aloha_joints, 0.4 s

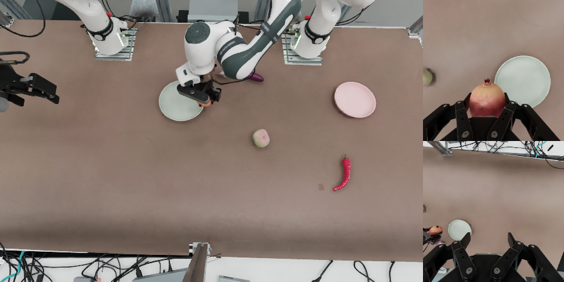R joints 14 6 -5 -87 2 91 4, 571 -427 442, -5 2 -100, 7 -100 -2, 89. L joints -35 31 -22 -101 15 127 -40, 379 -10 141, 2 1 -100, -41 -91 -2, 76. Camera 838 25 932, -32 0 -95, -2 100 0
[-0.604, 0.538, -0.384, -1.758, 0.254, 2.220, -0.705, 0.85, 0.240, 0.104, -0.082, -1.522, 0.031, 1.591, 0.066, 1.00]

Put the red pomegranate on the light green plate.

[-0.730, 0.790, -0.382, -1.393, 0.297, 2.096, -0.686, 0.40, 0.240, 0.104, -0.082, -1.522, 0.031, 1.591, 0.066, 1.00]
